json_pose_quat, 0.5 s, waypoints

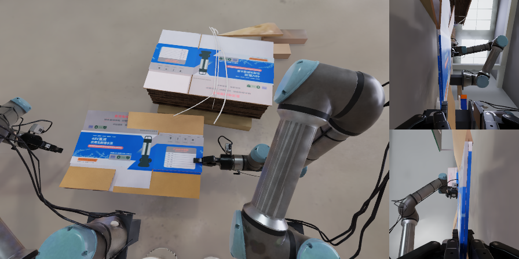R 314 3 138, -1 100 3, 0 3 -100, 14. L 336 662 176, -22 -98 -1, 0 -1 100, 40. Camera 124 -19 999, 38 4 -93, 5 -100 -2
{"right": {"position": [0.314, 0.003, 0.138], "rotation": [0.719, -0.695, -0.005, 0.004], "gripper": 0.014}, "left": {"position": [0.336, 0.662, 0.176], "rotation": [0.698, 0.708, -0.075, -0.079], "gripper": 0.040}}

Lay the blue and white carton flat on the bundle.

{"right": {"position": [0.277, -0.001, 0.218], "rotation": [0.717, -0.697, -0.004, 0.005], "gripper": 0.000}, "left": {"position": [0.341, 0.682, 0.284], "rotation": [0.698, 0.708, -0.076, -0.079]}}
